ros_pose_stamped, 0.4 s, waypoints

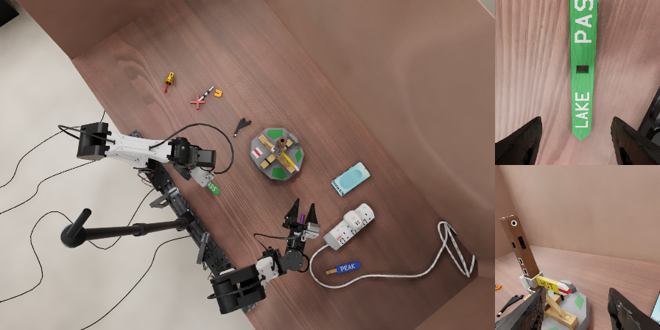R 360 -201 207, 76 65 5, 64 -73 -24, 46. L 130 137 72, -1 -4 -100, -98 -19 1, 55. Camera 181 -132 1406, 8 12 -99, 81 -58 0
right_pose: {position: {x: 0.3604, y: -0.2013, z: 0.2066}, orientation: {x: -0.670, y: -0.159, z: -0.644, w: 0.334}}
right_gripper: {position: 0.0460}
left_pose: {position: {x: 0.1298, y: 0.1365, z: 0.0718}, orientation: {x: 0.771, y: -0.637, z: 0.012, w: 0.018}}
left_gripper: {position: 0.0546}

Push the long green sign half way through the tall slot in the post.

right_pose: {position: {x: 0.3555, y: -0.2063, z: 0.2166}, orientation: {x: -0.653, y: -0.220, z: -0.651, w: 0.319}}
right_gripper: {position: 0.0463}
left_pose: {position: {x: 0.1234, y: 0.1444, z: 0.0583}, orientation: {x: 0.777, y: -0.629, z: 0.000, w: 0.002}}
left_gripper: {position: 0.0544}
